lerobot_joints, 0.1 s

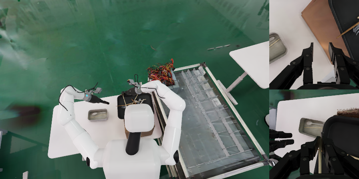R joints 126 -73 -97 55 -56 -56 112, 557 82 424, 27 62 -74, 24 -78 -57, 3. L joints -125 49 99 -32 54 89 -63, 504 236 360, 19 -48 -85, -38 -84 39, 29. Camera -107 -27 1581, 52 0 -85, -3 -100 -2
{"right_j1.pos": 126.3, "right_j2.pos": -72.8, "right_j3.pos": -97.1, "right_j4.pos": 55.4, "right_j5.pos": -55.7, "right_j6.pos": -56.2, "right_j7.pos": 112.2, "right_grip.pos": 3, "left_j1.pos": -125.5, "left_j2.pos": 49.5, "left_j3.pos": 98.5, "left_j4.pos": -31.7, "left_j5.pos": 54.3, "left_j6.pos": 88.6, "left_j7.pos": -62.5, "left_grip.pos": 30}

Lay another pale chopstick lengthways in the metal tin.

{"right_j1.pos": 127.0, "right_j2.pos": -73.5, "right_j3.pos": -98.4, "right_j4.pos": 57.0, "right_j5.pos": -56.3, "right_j6.pos": -53.3, "right_j7.pos": 118.9, "right_grip.pos": 0, "left_j1.pos": -125.7, "left_j2.pos": 48.7, "left_j3.pos": 97.3, "left_j4.pos": -31.3, "left_j5.pos": 51.2, "left_j6.pos": 90.8, "left_j7.pos": -68.5, "left_grip.pos": 30}
